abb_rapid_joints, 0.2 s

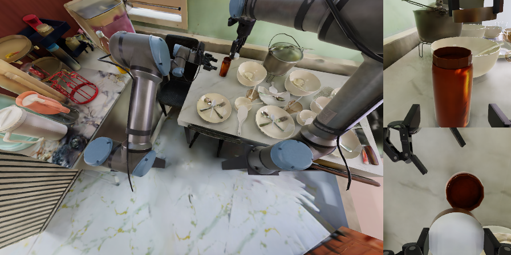R joints -68 -114 -80 -79 94 -29, 634 -254 185, -6 5 -100, 77 -63 -8, 62. L joints -103 -150 -74 -20 19 63, 675 -162 83, -8 -96 -27, -100 9 -1, 79. Camera -70 3 648, 38 2 -92, 2 -100 -1
T_ROB_R: MoveAbsJ [-68.4,-114.3,-80.2,-79.4,94.4,-29.1], vmax, fine, tool0;
T_ROB_R: g_MoveTo 61.9;
T_ROB_L: MoveAbsJ [-102.8,-149.5,-73.9,-20.2,19.2,62.8], vmax, fine, tool0;
T_ROB_L: g_MoveTo 78.6;

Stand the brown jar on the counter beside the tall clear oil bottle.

T_ROB_R: MoveAbsJ [-68.2,-114.1,-80.9,-78.6,93.5,-28.8], vmax, fine, tool0;
T_ROB_R: g_MoveTo 48.5;
T_ROB_L: MoveAbsJ [-102.9,-149.7,-73.1,-23.1,19.4,64.6], vmax, fine, tool0;
T_ROB_L: g_MoveTo 79.1;
